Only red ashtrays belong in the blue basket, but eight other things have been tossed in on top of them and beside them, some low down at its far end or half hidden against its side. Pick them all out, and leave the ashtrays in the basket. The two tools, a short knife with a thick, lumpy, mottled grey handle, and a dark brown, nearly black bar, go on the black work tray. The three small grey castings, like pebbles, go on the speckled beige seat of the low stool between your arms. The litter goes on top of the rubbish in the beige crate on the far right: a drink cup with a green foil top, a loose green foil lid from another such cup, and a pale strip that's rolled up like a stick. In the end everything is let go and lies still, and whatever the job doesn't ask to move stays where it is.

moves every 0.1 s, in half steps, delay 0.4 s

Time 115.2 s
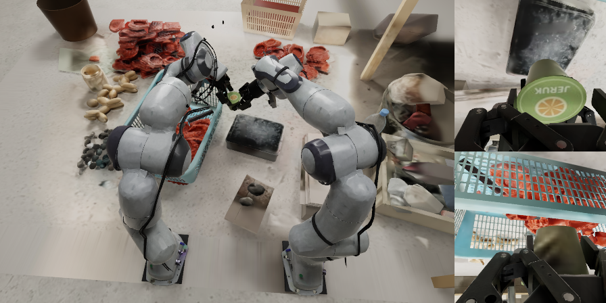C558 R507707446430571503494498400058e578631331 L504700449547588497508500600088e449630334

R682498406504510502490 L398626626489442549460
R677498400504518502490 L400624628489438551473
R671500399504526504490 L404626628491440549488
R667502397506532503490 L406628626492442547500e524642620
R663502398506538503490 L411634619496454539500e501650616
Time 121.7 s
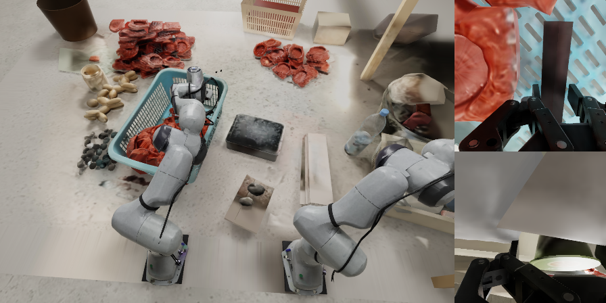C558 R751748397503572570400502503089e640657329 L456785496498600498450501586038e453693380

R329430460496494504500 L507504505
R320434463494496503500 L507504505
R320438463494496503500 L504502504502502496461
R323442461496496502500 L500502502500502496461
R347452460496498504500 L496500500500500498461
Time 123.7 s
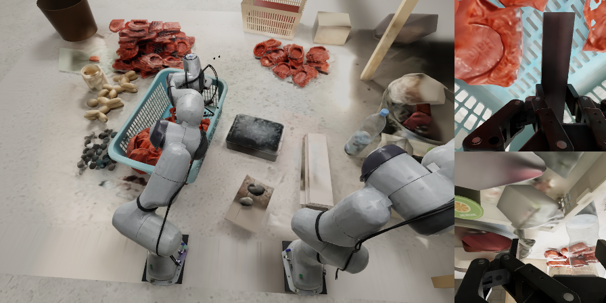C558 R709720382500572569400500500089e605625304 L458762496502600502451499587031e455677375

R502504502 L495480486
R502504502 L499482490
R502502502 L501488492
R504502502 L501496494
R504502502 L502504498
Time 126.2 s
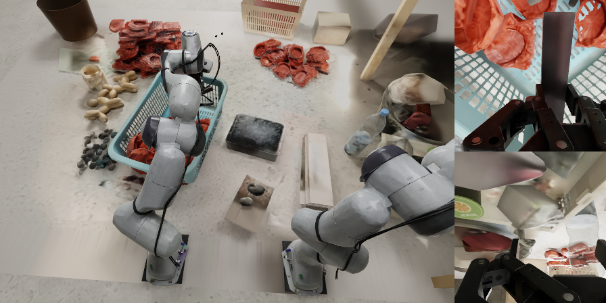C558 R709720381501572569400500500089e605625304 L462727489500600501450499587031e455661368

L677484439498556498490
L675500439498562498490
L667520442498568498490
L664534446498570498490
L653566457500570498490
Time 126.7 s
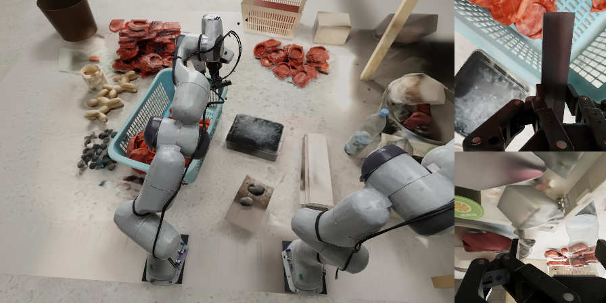C558 R709720381501572569400500500089e605625304 L488709479500600501466499594031e460657363

L644594470502568498490
L625628482502560498490
L607650488502554498490
L586666492502540498490
L572672493500528498490
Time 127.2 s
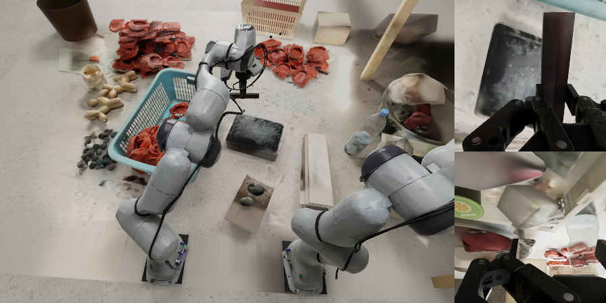C558 R709720381501572569400500500089e605625304 L521714466501600499506501600031e469660359

L552662495500516498490e520558516
L538650496500510498490
L522614500500508496490
L508584501
L498552504
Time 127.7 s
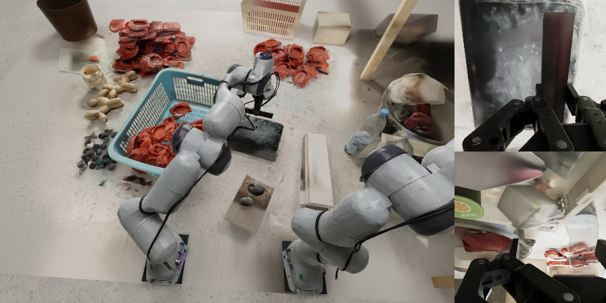C558 R709720381501572569400500500089e605625304 L541744463501600499531500595031e478670360

L496534504
L498518504
L500508504
L500504502
hold
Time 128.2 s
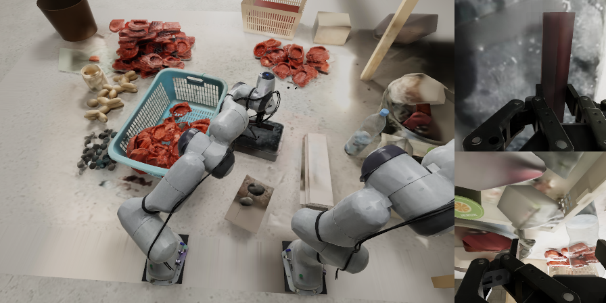C558 R709720381501572569400500501089e605625304 L545765462500600500533500594031e481678361

L500502502498502496518
L500500502498502496518
L500498502498502496518
L500496504498502498514
L500472502
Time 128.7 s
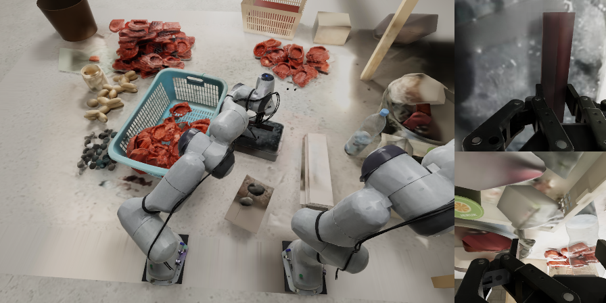C558 R709720381500572569400500500089e605625304 L544766462500600500533500594031e481678362

L502446500
L480406498
L457374494
L415352494496496500500
L383344491496488500500
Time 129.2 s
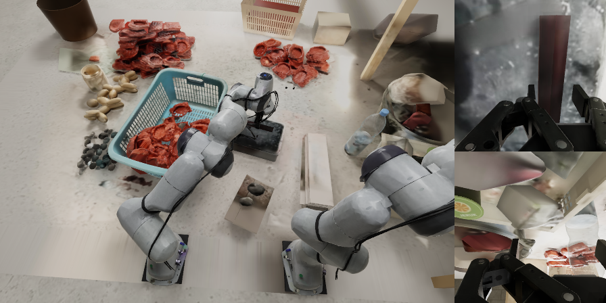C558 R709720381500572569400500500089e605625304 L544766463502600500534500594048e480677362

L354352486494478499500
L339362477492470499500
L331380472490462497500
L328394470489454495500
L325424473489448493500
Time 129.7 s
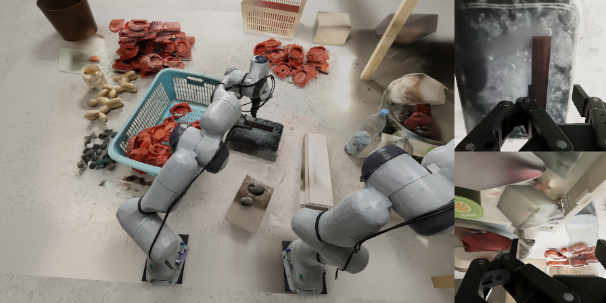C558 R709720381500572569400500500089e605625304 L535742467504600502531497595048e474666360

L321448475489444491500e417418456
L317482479489444489500e420432462
L316506484491444489500
L322532487493446489500
L330548490495448488500
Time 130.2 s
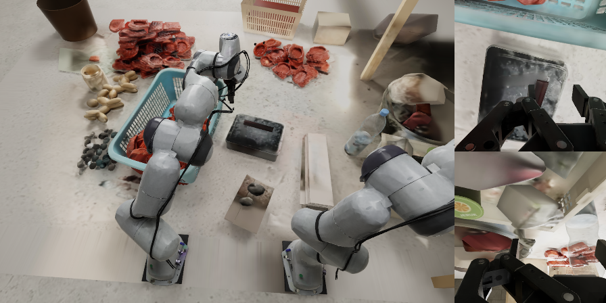C558 R709720381500572569400500501089e605625304 L502719469505600501507498600048e461648354

L342572491495452488500
L351588494497456488500
L363606497497466488500
L371620500499476490500
L392632506499486492500
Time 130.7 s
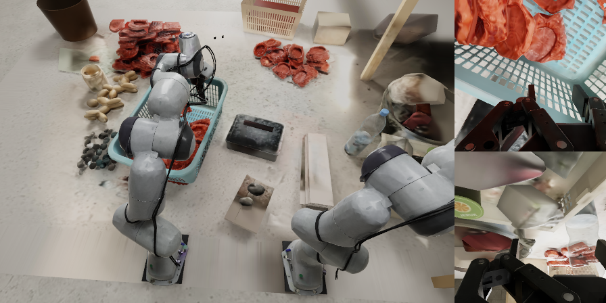C558 R709720381500572569400500501089e605625304 L464722470508600500476502597048e448640351

L407642511499492494500
L443626514
L471606515e492540543
L495564513e495526527
L509530511
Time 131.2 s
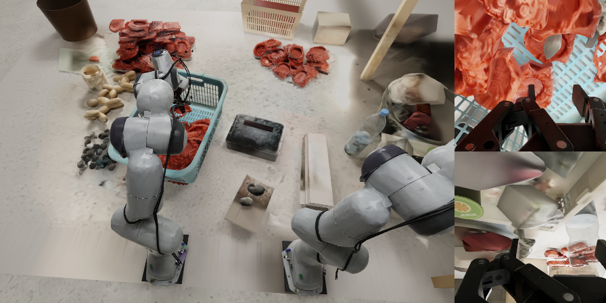C558 R709720381500572569400500501089e605625304 L437743469512599500460505591048e442642354

L507504509
L505494508
L505492508
L505492508
L505492506
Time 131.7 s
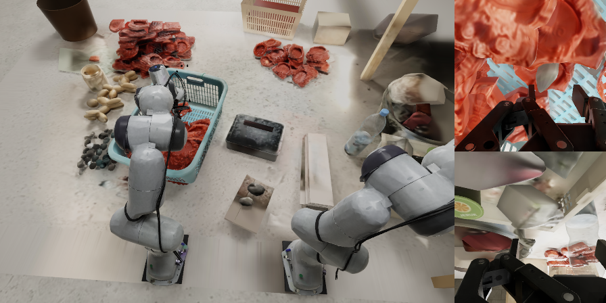C558 R709720381500572569400500501089e605625304 L430760470511599499459506591048e440647361

L503494506
L500496502
hold
hold
hold
hold
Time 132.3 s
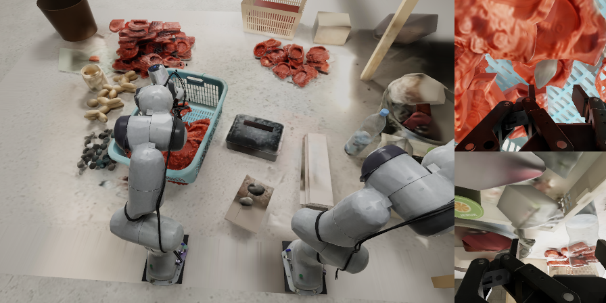C558 R709720381500572569400500501089e605625304 L431759471513599500458506591048e440647361

L504522498501498508500
L510546499502496516500
L512566499502494520500
L510584499502492522500
L502584498500494520500
L492578497500496518500
L486562497499496514500
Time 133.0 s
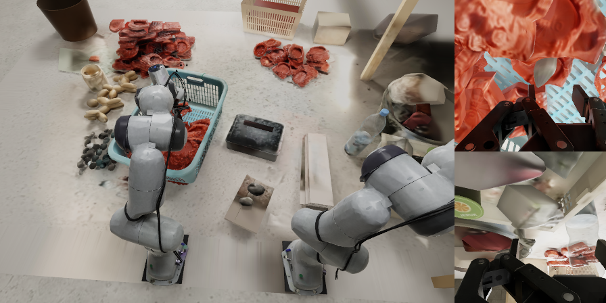C558 R709720381500572569400500501089e605625304 L432760471513599501458505591048e441648361

L486550497501496512500
L488544499501496510500
L492542499501496508500
L494534499501498508500
L496526498501498506500
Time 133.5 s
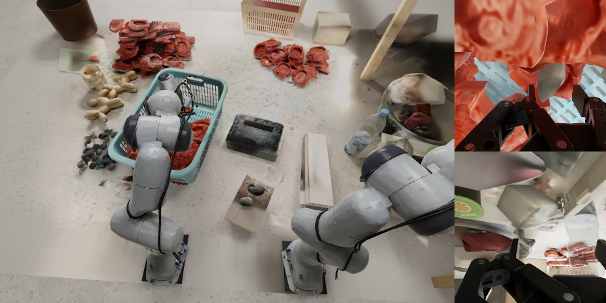C558 R709720381500572569400500500089e605625304 L434772471507600501457502590048e444653364

L498520500501498506500
L500514500503498506500
L500514500503498506500
L500514500503498506500
L500514496500498504460
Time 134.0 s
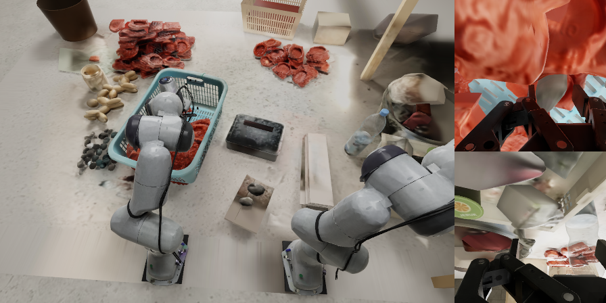C558 R709720381500572569400500500089e605625303 L433777471506600501456502590048e445655366

L500510496498498504460
L500504496498498504460
L498500498500498502463
L504490502500500502463
L511482505500500500463
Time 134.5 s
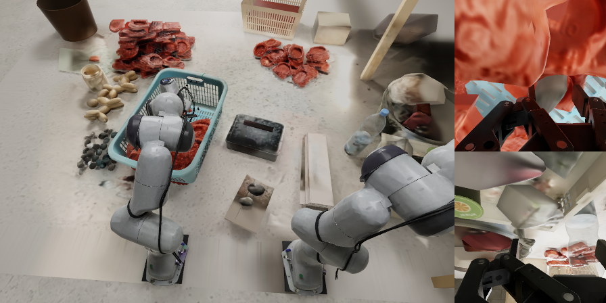C558 R709719381500572569400500500089e605625303 L433778471505600502456500590042e445655366

L517456506
L519430510
L517392510
L513364507
L508362503
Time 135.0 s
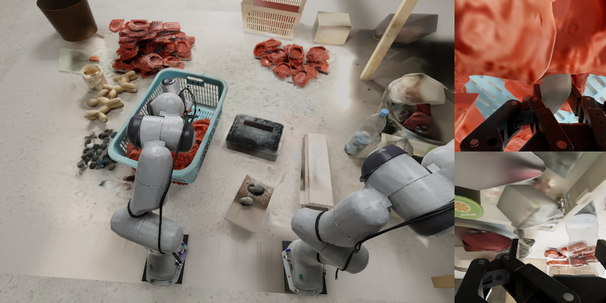C558 R709719381500572569400500500089e605625303 L434778471503600502455500589036e446655366

L506372497
L502412496
L499450494
L499476494
L498488496
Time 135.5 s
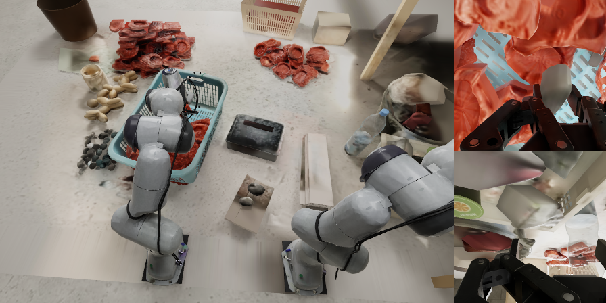C558 R709719381500572569400500500089e605625303 L437762474503600503455498589036e446650362

L498488496
L498488496
L498486498
L500486500
L500490502
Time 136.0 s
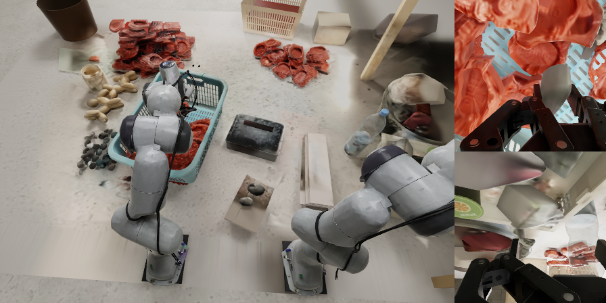C558 R709719381500572569400500500089e605625303 L437755473504600503455499589036e445647359

L500494502
hold
hold
hold
hold
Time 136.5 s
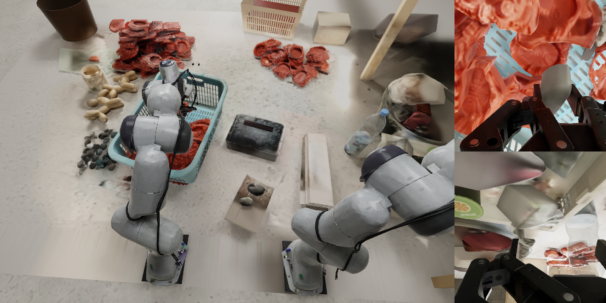C558 R709719381500572569400500500089e605625303 L437754473503600502455500589036e445647359

L505478489
L510454481
L528416453
L543386428
L562370392
L573368364
L583382341498484496490
L588396329495470494490
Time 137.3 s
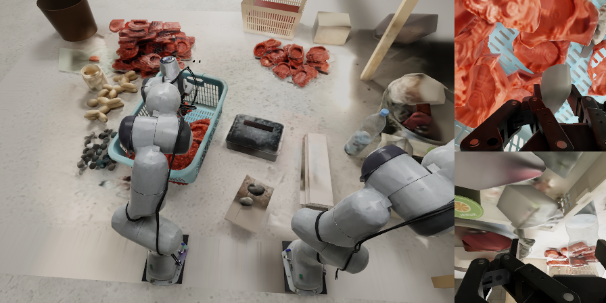C558 R709719381500572569400500500089e605625303 L438747472502600502455500590036e445644355

L591418320493454495490
L595434320491442495490
L595456322490432497490
L596470326490428497490
L592484334490426499490
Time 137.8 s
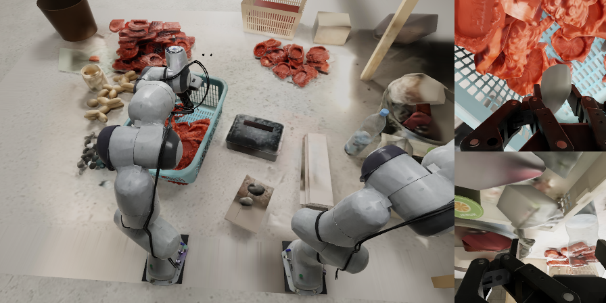C558 R709719381500572569400500500089e605625303 L451723451501600500446500584036e441629334

L587492341490424499490
L584496347490424499490
L580498352490424499490
L582498353490422499490
L586498353490422497490
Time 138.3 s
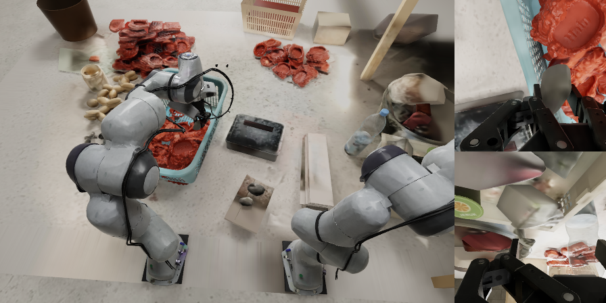C558 R709719381500572569400500500089e605625303 L469715420502600492414506551036e431623314

L590498351489420495490
L590498349489420493490
L589504345489420493490
L591508342491420495490
L593520338491420495490
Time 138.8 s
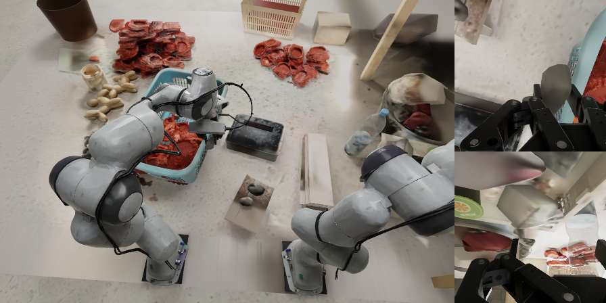C558 R709719381500572569400500500089e605625303 L483715395504599485400504501036e425622302

L597532336493422495490
L595552338495430494490
L591568342495438494490
L584592353499456494490
L579608364501472494490
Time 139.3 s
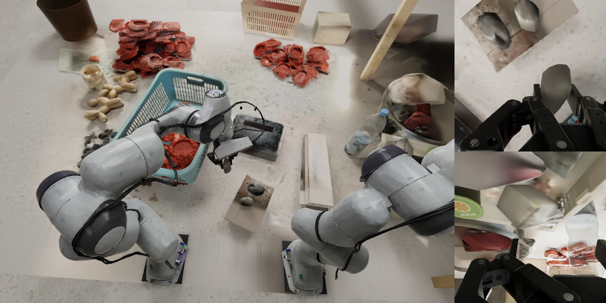C558 R709719381500572569400500500089e605625303 L500717367511597480413500451036e420623290

L564624389503484494490
L552634411501490494490
L537622448499494494490
L526608473500494496490
L519582492498496496490
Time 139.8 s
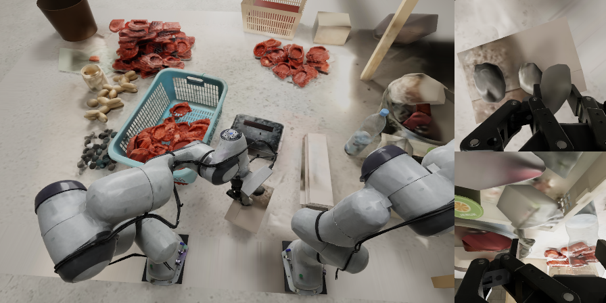C558 R709719381500572569400500500089e605625303 L517732338516597482431498428036e419625283

L516562498
L514538501
L514522499
L514510499501498494490
L514502499501498494490
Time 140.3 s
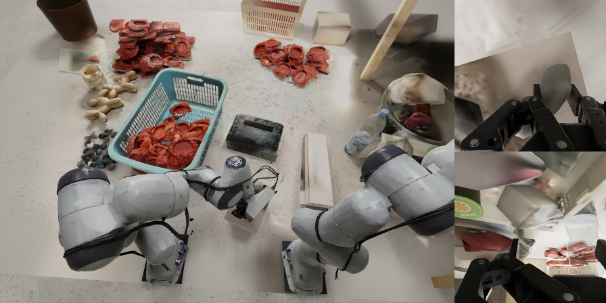C558 R709719381500572569400500500089e605625303 L521751329517597483433498426036e426623288

L514502499501500494490
L514502499501500494490
L510502497
L506504499
L500504500
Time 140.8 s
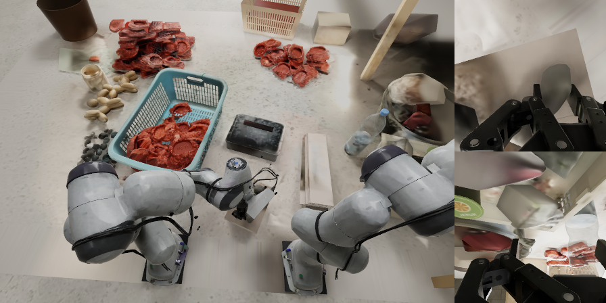C558 R709719381500572569400500500089e605625303 L521755329517597482434498425036e430622291

L498504502
L496504502
L496502502
hold
hold
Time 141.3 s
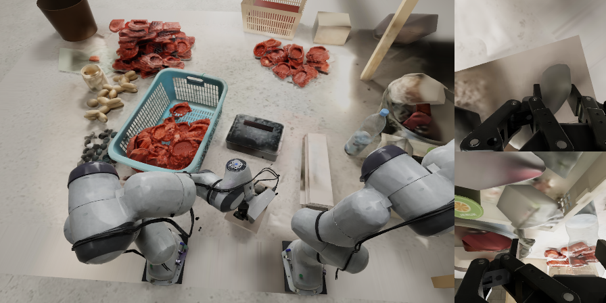C558 R709719381500572569400500500089e605625303 L523755328519597482433500425036e430622291

hold
hold
L498498502500498500514
L498498502500498500514
L498496502500498500514
L498496502502500500511
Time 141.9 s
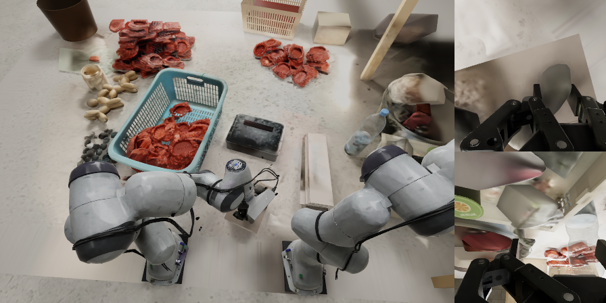C558 R709719381500572569400500500089e605625303 L523755328519597482433500425036e430622291

L496472504
L494448505
L480408522
L467372537
L443352572
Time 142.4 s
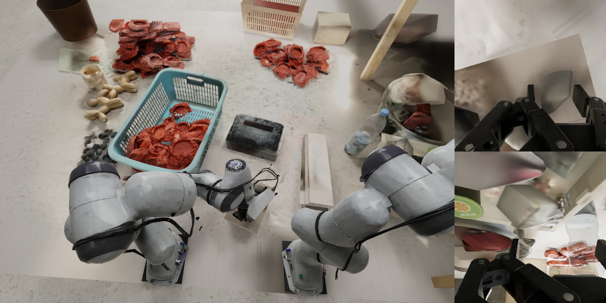C558 R709719381500572569400500500089e605625303 L523755329519597482434500425050e429622291

L421348598
L403366620505498506500
L394386633505498510500
L389410641503498514500
L390428647504498518500
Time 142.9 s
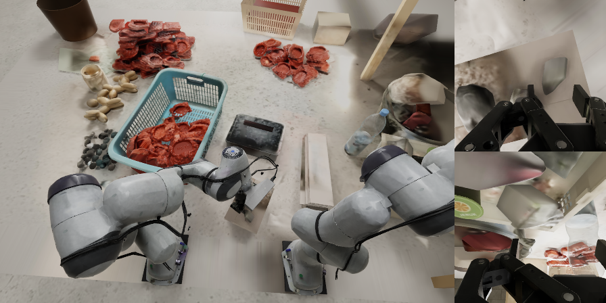C558 R709719381500572569400500500089e605625303 L519740335520596482434499425050e422624284

L388446653502496520492
L389460657502496522492
L389476663501496526492
L390488667499496528500
L390496669499496528500
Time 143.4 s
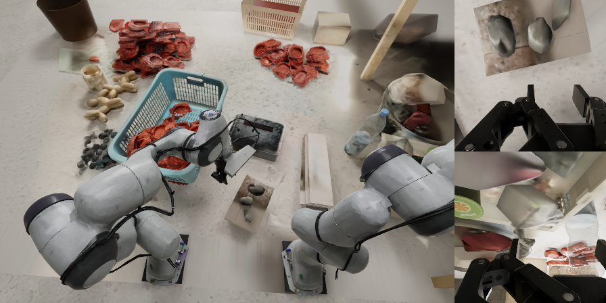C558 R709719381500572569400500500089e605625303 L500721360518597486436500423050e418626278

L388500672499496528500
L386500672499494528500
L384500672499494528500
L382500672499494528500
L380500672499494530500
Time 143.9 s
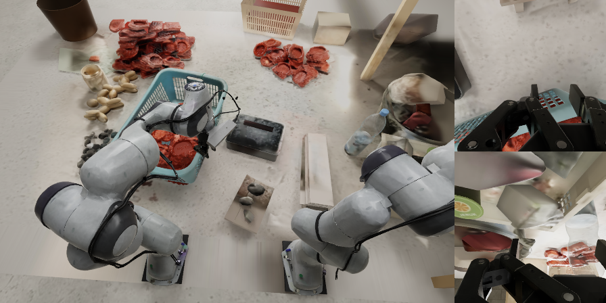C558 R709719381500572569400500500089e605625303 L479717388508599490439497421042e425623289

L380502672499494528500
L380504674499494528500
L378510675497496526500
L378518675497496526500
L378532675496496524500
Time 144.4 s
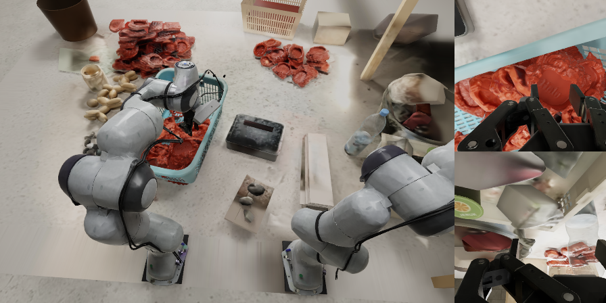C558 R709719381500572569400500500089e605625303 L459718417496600493444492418042e432622309

L380544674498496524500
L384562670496498520500
L387576666496498518500
L393596659496500517500
L398612654497500512500
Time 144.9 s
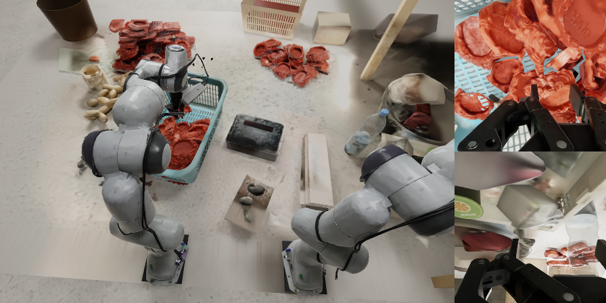C558 R709719381500572569400500500089e605625303 L438721446487599495448488415042e436629333

L409630641497500510500
L416642631499500506500
L428650607
L436652589
L450628563
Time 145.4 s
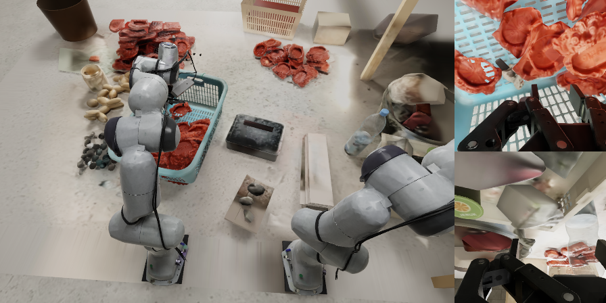C558 R709719381500572569400500500089e605625303 L419736472480598494450485415042e436645358

L462602544
L477558528
L486522519
L489502515
L489494511
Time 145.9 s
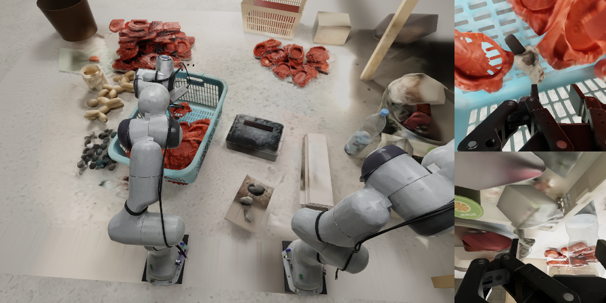C558 R709719381500572569400500500089e605625303 L408764486480598493450484415042e432667375

L489498507
L490502503
L492506501
L496506500
L498506502
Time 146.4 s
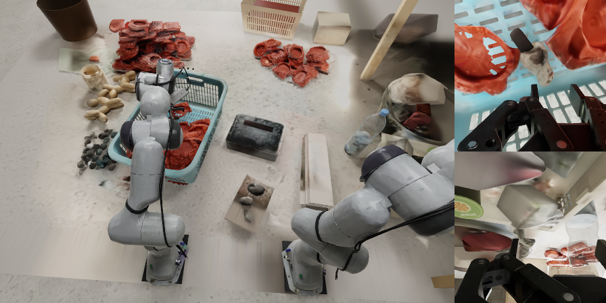C558 R709719381500572569400500500089e605625303 L406768489480598494450485415042e431673378

L502504502
hold
hold
hold
L498496498
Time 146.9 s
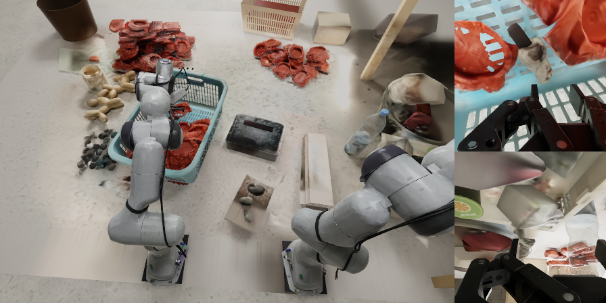C558 R709719381500572569400500500089e605625303 L405769489479597493450483415042e431674378

L498498496
hold
hold
hold
hold
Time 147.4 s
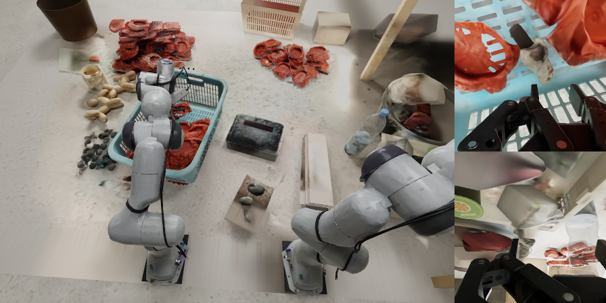C558 R709719381500572569400500500089e605625303 L405769490478597493450483415042e432675378

L498510496504492502500
L496520496508486501500
L492530497512480503500
L491540495517476504500
L489546493517476504500
L491550491515478505500
L491550491510484503500
L491550493506490501500
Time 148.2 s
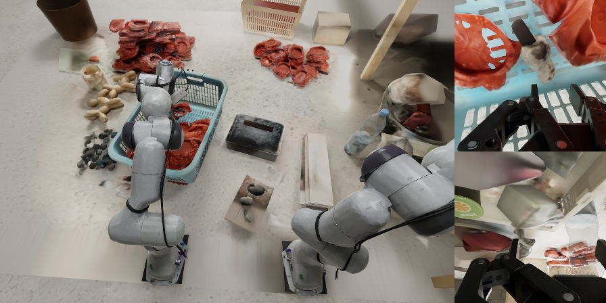C558 R709719381500572569400500500089e605625303 L404771490478597495455485412042e432675378

L491548495504494502500
L492546499
L494542503
L494538503
L496528504
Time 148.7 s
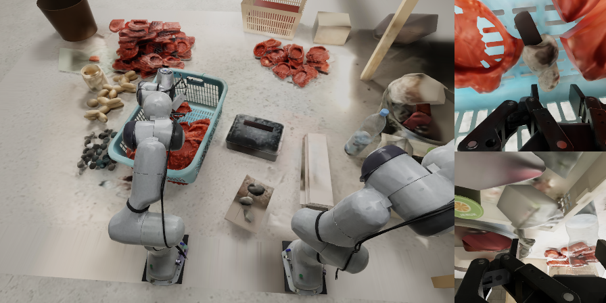C558 R709719381500572569400500500089e605625303 L402780489476597498463490407042e433675379

L499518506
L499510506
L501506506
L501506506
L501506506
